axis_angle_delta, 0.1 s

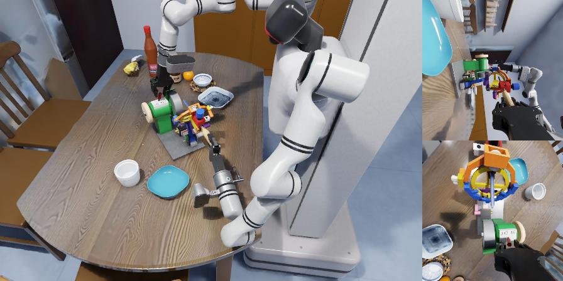R 487 -100 205, 27 0 -96, 74 63 21, 31. L 260 101 173, 39 -90 20, -15 15 98, 23. Camera 158 725 807, 11 -70 -71, -99 -15 -1

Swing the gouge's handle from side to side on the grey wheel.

right position: 0.0 0.0 0.0; gripper: 3.0
left position: 0.0 0.0 0.0; rotation: 0.98 0.06 -0.17 0.4; gripper: 0.0
